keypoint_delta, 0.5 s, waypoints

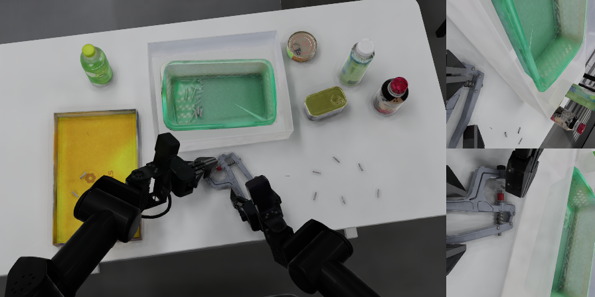R 56 1348 283, -34 64 69, 90 0 44, 55. L -29 1334 337, 76 50 42, 62 -37 -69, 3. Camera 1368, 0 96 27, 100 0 0

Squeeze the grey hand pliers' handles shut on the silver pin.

R499500498488500494516500506 L495470500497502503503498497
